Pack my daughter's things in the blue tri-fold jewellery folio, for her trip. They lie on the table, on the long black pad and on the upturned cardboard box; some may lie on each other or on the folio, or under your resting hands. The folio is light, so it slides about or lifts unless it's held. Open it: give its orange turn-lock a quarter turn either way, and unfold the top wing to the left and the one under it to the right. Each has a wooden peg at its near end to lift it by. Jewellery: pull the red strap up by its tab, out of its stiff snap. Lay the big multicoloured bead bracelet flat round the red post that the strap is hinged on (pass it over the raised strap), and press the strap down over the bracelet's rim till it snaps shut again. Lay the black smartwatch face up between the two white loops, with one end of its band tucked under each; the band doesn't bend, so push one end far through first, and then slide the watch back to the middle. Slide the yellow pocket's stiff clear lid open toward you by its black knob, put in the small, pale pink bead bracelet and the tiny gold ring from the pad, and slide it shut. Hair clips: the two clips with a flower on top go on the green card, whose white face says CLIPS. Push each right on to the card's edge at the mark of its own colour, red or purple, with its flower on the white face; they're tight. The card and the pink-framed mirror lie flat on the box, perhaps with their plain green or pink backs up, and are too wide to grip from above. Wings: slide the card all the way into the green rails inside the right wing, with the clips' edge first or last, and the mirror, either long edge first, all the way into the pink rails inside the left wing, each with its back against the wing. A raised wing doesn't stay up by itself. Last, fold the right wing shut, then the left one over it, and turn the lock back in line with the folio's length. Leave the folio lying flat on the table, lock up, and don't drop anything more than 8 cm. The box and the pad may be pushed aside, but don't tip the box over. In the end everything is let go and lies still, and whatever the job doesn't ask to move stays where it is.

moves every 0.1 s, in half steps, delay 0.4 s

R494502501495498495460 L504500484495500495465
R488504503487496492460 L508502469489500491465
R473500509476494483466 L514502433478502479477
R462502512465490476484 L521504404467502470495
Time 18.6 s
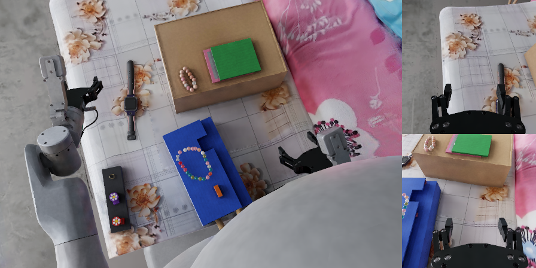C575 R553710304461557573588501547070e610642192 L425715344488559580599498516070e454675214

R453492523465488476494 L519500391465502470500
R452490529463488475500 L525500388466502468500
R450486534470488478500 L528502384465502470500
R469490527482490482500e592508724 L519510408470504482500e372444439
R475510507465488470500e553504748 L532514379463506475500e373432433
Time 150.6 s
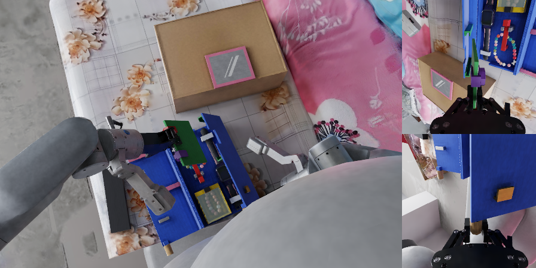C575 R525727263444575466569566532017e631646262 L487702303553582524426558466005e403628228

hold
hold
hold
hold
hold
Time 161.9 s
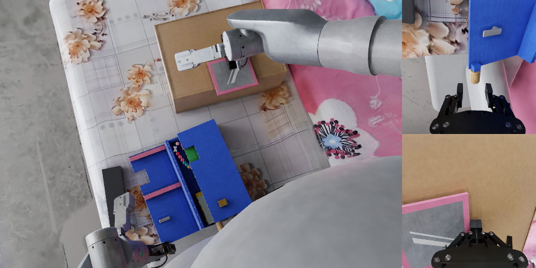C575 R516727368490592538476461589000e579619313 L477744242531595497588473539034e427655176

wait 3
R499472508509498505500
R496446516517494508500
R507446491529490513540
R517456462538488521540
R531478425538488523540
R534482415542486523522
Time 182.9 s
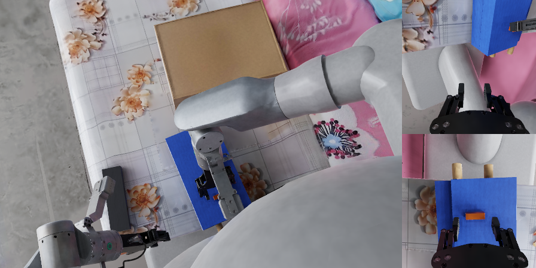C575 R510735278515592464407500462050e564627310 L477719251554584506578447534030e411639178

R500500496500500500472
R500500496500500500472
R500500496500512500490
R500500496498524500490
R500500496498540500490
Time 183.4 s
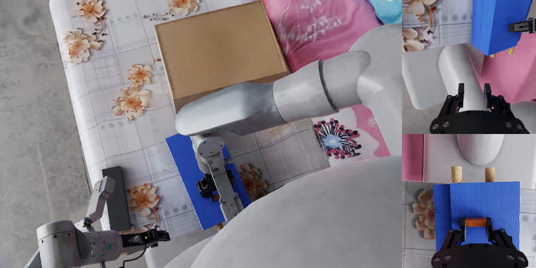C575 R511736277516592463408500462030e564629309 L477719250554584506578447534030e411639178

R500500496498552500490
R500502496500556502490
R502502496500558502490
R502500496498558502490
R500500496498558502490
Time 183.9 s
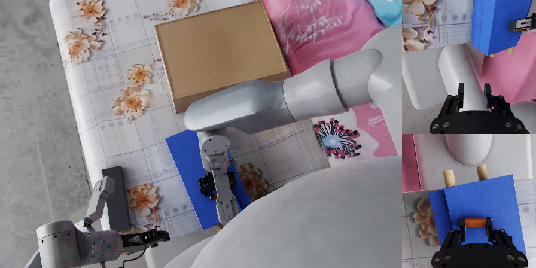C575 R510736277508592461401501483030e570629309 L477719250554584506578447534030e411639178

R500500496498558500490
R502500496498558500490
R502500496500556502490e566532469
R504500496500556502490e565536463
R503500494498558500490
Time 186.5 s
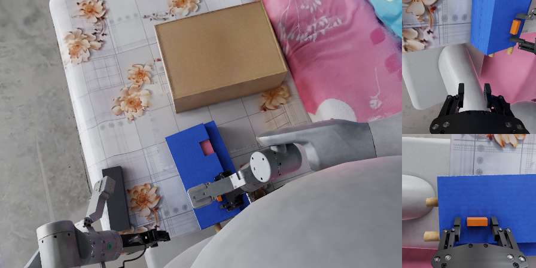C575 R511736276463592485463500593046e609642293 L477719250554584506578447534030e411639178

R586456560
R599470564
R597472562
R583476552
R567480544e543468463
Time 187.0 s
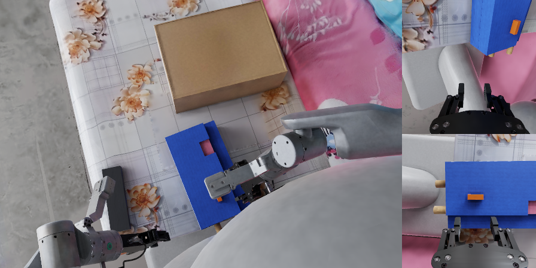C575 R522723281462591483461501592046e619633293 L477719250554584506578447534031e411639178

R545488529e525484473
R530494518
R513496508
R503498506
R500498504
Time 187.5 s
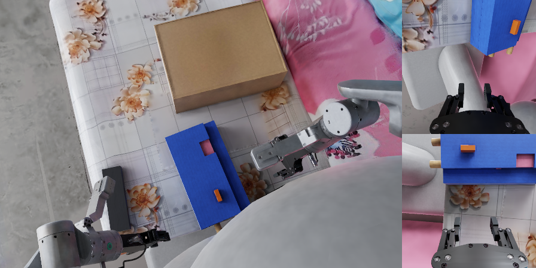C575 R542717294463591484461500592046e633619284 L477719250554584506578447534031e411639178

R500498504
R500498504
R500498504
R500498504
hold
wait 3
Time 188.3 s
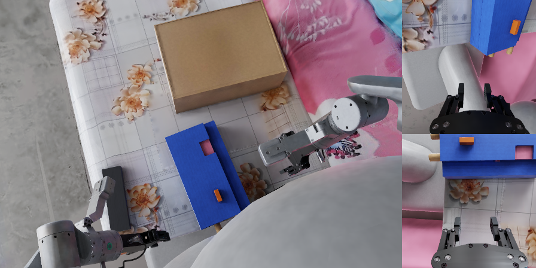C575 R545716295463592484462500592046e635618282 L477719250554584506578447534031e411639178

hold
hold
hold
hold
hold
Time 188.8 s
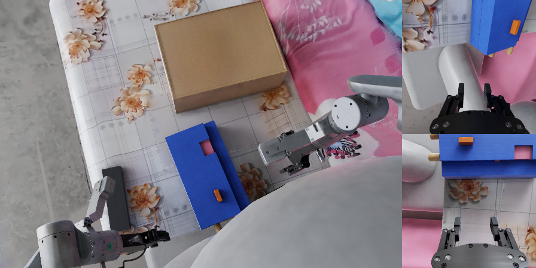C575 R545716295463592485462500592046e635618282 L477719250554584506578447534031e411639178

hold
hold
hold
hold
hold
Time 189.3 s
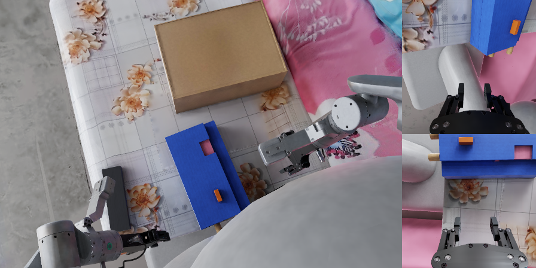C575 R545716295463592485462500592046e635618282 L477719250554584506578447534031e411639178

done
